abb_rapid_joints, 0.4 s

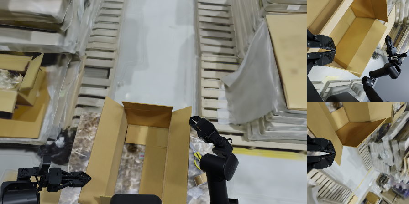R joints -16 -22 1 -126 29 57 67, 558 -225 406, 72 42 -56, 65 -68 33, 0. L joints 29 32 48 -147 22 61 -95, 229 233 416, 16 -87 -47, -87 -34 35, 0. Camera 63 -50 1466, 48 2 -88, 7 -100 1
T_ROB_R: MoveAbsJ [-16.2,-21.6,1.1,-125.7,29.5,56.6,66.5], vmax, fine, tool0;
T_ROB_R: g_MoveTo 0.0;
T_ROB_L: MoveAbsJ [29.0,32.2,47.6,-147.4,21.7,60.9,-94.9], vmax, fine, tool0;
T_ROB_L: g_MoveTo 0.0;

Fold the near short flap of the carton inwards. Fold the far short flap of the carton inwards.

T_ROB_R: MoveAbsJ [-31.4,-18.1,15.8,-109.7,31.1,49.1,61.7], vmax, fine, tool0;
T_ROB_L: MoveAbsJ [33.4,37.2,36.1,-151.2,32.5,56.6,-90.2], vmax, fine, tool0;
